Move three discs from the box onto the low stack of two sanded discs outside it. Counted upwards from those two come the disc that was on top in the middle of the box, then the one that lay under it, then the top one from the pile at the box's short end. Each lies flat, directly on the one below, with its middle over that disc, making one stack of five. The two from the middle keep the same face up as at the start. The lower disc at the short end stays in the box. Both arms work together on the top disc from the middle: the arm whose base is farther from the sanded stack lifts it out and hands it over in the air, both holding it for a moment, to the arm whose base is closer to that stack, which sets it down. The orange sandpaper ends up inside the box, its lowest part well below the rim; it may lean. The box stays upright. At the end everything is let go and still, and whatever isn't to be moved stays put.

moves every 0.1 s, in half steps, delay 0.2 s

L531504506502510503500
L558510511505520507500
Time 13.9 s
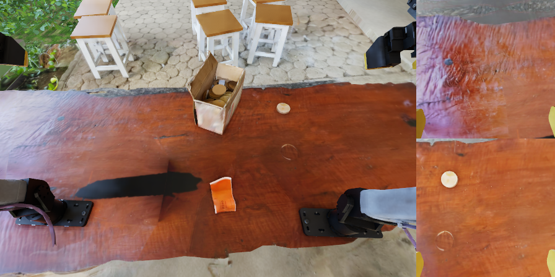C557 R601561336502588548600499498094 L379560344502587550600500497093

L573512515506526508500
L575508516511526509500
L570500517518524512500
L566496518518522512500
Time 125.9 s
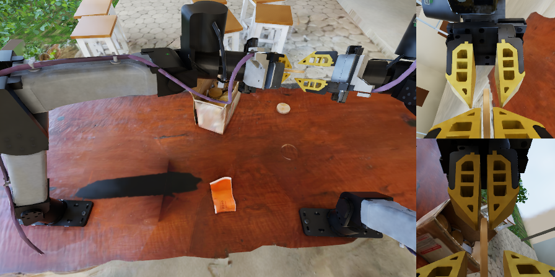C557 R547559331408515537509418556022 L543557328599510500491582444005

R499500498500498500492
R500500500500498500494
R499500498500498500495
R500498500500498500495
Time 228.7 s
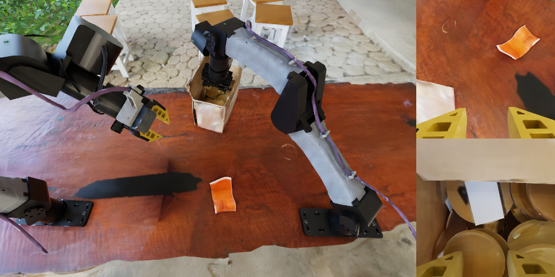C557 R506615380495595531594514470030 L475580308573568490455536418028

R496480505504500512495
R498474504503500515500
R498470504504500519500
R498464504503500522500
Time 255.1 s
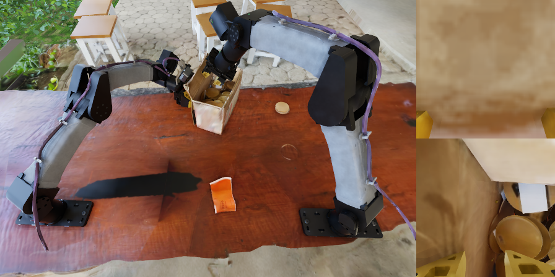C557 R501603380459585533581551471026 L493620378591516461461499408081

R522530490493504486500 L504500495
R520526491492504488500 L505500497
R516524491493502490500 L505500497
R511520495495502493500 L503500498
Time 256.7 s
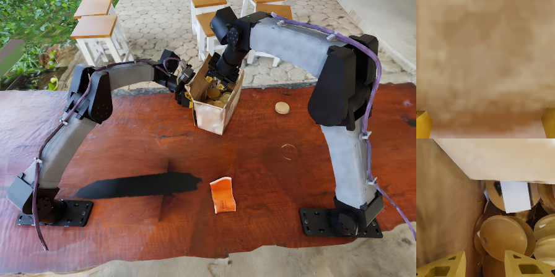C557 R504606379465589530584544468026 L494619377591516460460500408081

R511510498497514485500
R517516496496520476495
R519518492493524473495
R520512491494520477495
R524512489494518480500
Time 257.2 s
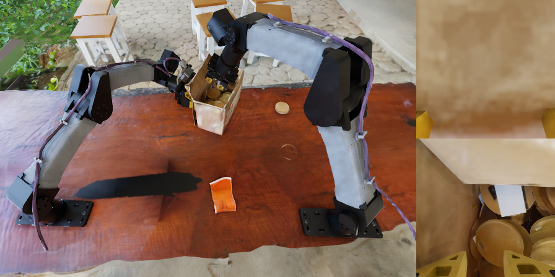C557 R504607379472590532585539465023 L494619377591516460460500408081

R525512490495518482500
R522514492495516482500
R519514492493514483500
R516514491493514483500
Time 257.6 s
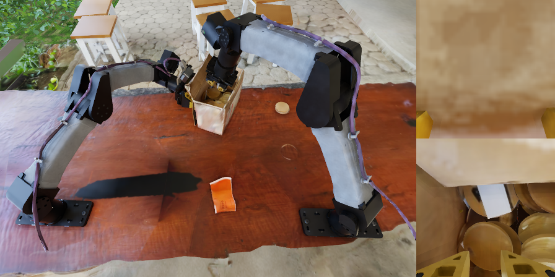C557 R506609378482593532585531458020 L494620377591516460460499408081

R518514490493514483500
R518510490495510486500
R516506489495508489500
R515502490495506493500
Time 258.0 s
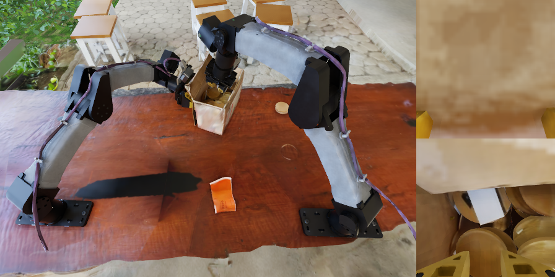C557 R507611379488594532585526454020 L494620377591516460460499408081

R512502492495506493500
R509502492497504495500
R510500493497504495500
R507500493498504497500
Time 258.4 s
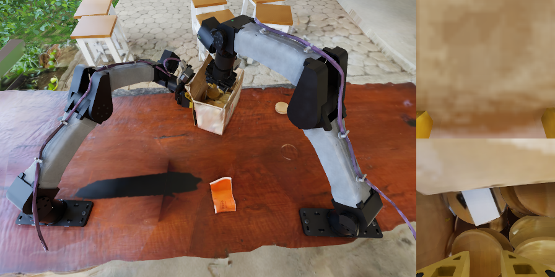C557 R508612378490594531585524453020 L494620377591516460460499408081

R504500495
hold
hold
hold
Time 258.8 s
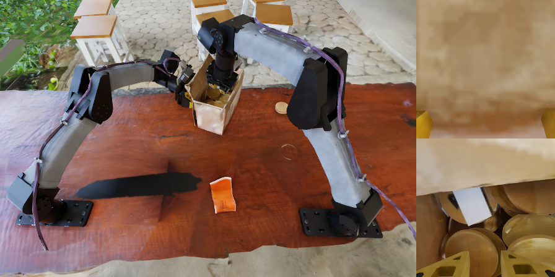C557 R509612377493595530584522451020 L494620377591516460460499408081

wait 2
R500500500
R500504500
R500506500
R501508497
R501510497
R501510497
R498508501
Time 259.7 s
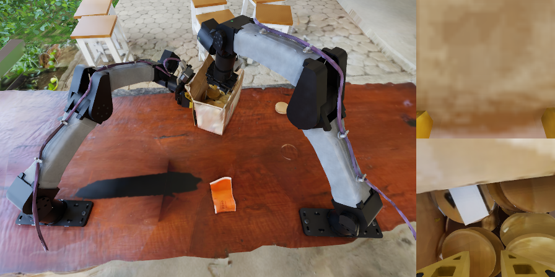C557 R509613377493595530584521451020 L494620377591516460460499408081

R495506503
R496502505
R495504506
R492504506
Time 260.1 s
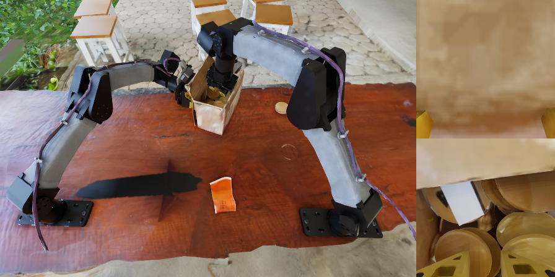C557 R509614376494596529585520451020 L494620377591516460460499408081

R492504506
R490504507
R490504510
R490504510
R488504511
R490502510
R490500510
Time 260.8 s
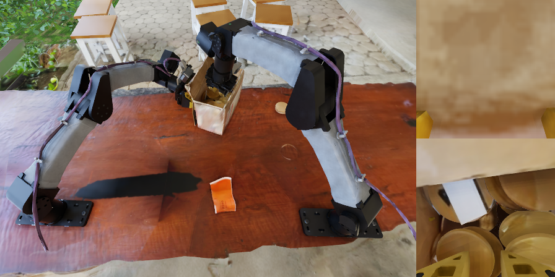C557 R508615376494596529585520451020 L494620377591516460460499408081

R493500507
R495502503
R495500503
R495500503
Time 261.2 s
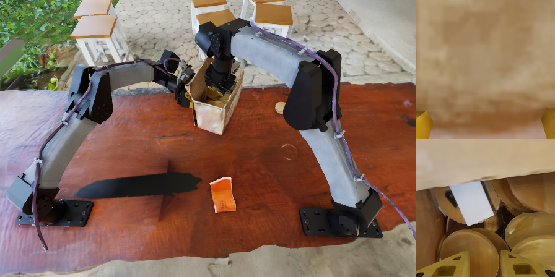C557 R508614377494595530585521451020 L494620377591516460460499408081

R495498503
R495496503
R494492502
R494490502
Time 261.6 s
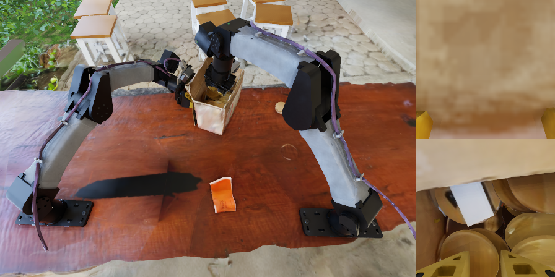C557 R508614377494595530585521451020 L494620377591516460460499408081

R494490502
R494490502502500503500
R494492502
R494492502
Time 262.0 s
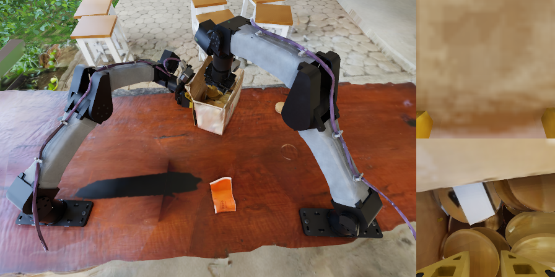C557 R508613377494595530584521451020 L494620377591516460460499408081

R494492502
R494494502
R494498502
R494500502
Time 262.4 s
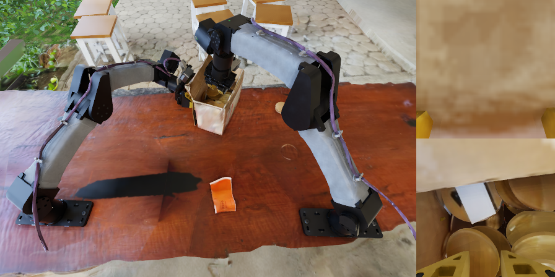C557 R507612378494595530584521451020 L494620377591516460460499408081

R494500502
R494498502
R494500502
R496500501
R496500501
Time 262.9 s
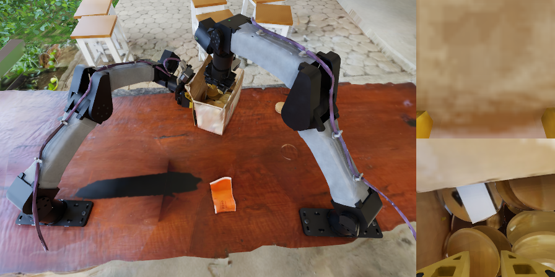C557 R507612378494595530584521451020 L494620377591516460460499408081

R496500501
R496500501
R496500501
R496500501
R496500501
R496500501
R497498502
R497498502
R497498502
